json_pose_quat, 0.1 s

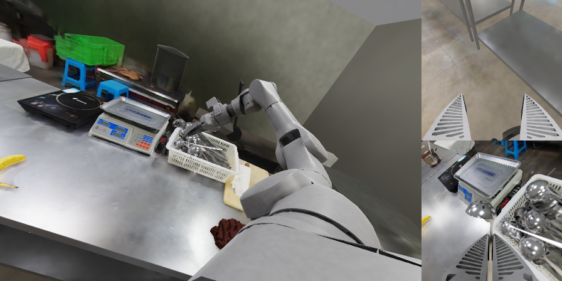R 541 -559 241, 54 21 -81, -8 -95 -30, 6. L 447 231 -197, 52 1 -85, 0 -100 -1, 119. Base. Head -48 39. Camera 48 -22 636, 49 -74 -46, -65 -66 37
{"right": {"position": [0.541, -0.559, 0.241], "rotation": [0.135, -0.949, 0.081, -0.274], "gripper": 0.006}, "left": {"position": [0.447, 0.231, -0.197], "rotation": [0.007, -0.963, 0.002, -0.269], "gripper": 0.119}, "base": [0.000, 0.000, 0.000], "head": [-0.839, 0.679]}

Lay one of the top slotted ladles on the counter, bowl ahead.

{"right": {"position": [0.549, -0.525, 0.218], "rotation": [0.176, -0.941, 0.136, -0.257], "gripper": 0.000}, "left": {"position": [0.446, 0.231, -0.197]}, "base": [0.000, 0.000, -0.001]}
